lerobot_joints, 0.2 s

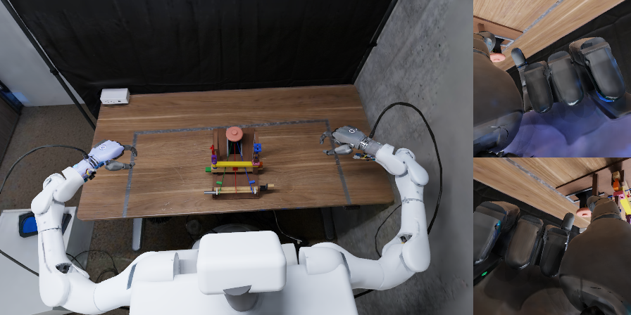R joints -69 -68 22 -81 1 51 35, 492 -372 274, 16 38 -91, -95 -21 -25, 26, tips -60 -148 236, -57 -181 235, -27 -148 136, -6 -149 133, 15 -156 127. L joints 79 64 -34 -88 8 -50 -30, 465 398 273, 18 -38 -91, 96 -14 25, 24, tips -53 155 228, -52 187 228, -23 156 128, -5 159 123, 14 165 116. Camera -113 17 1304, 48 -2 -87, -4 -100 0
{"right_j1.pos": -69.4, "right_j2.pos": -67.9, "right_j3.pos": 21.8, "right_j4.pos": -81.4, "right_j5.pos": 0.6, "right_j6.pos": 50.6, "right_j7.pos": 35.0, "right_grip.pos": 28, "right_thumb_x.pos": -60.3, "right_thumb_y.pos": -147.9, "right_thumb_z.pos": 235.8, "right_index_x.pos": -57.0, "right_index_y.pos": -180.8, "right_index_z.pos": 235.5, "right_middle_x.pos": -27.1, "right_middle_y.pos": -148.3, "right_middle_z.pos": 136.4, "right_ring_x.pos": -5.8, "right_ring_y.pos": -149.4, "right_ring_z.pos": 133.4, "right_little_x.pos": 15.1, "right_little_y.pos": -155.8, "right_little_z.pos": 127.4, "left_j1.pos": 79.1, "left_j2.pos": 63.5, "left_j3.pos": -34.1, "left_j4.pos": -87.7, "left_j5.pos": 8.5, "left_j6.pos": -49.8, "left_j7.pos": -29.9, "left_grip.pos": 26, "left_thumb_x.pos": -52.9, "left_thumb_y.pos": 155.3, "left_thumb_z.pos": 227.9, "left_index_x.pos": -52.1, "left_index_y.pos": 187.0, "left_index_z.pos": 228.1, "left_middle_x.pos": -22.9, "left_middle_y.pos": 156.3, "left_middle_z.pos": 128.2, "left_ring_x.pos": -4.6, "left_ring_y.pos": 158.9, "left_ring_z.pos": 123.4, "left_little_x.pos": 13.6, "left_little_y.pos": 165.1, "left_little_z.pos": 116.2}

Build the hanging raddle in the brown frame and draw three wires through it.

{"done": true}
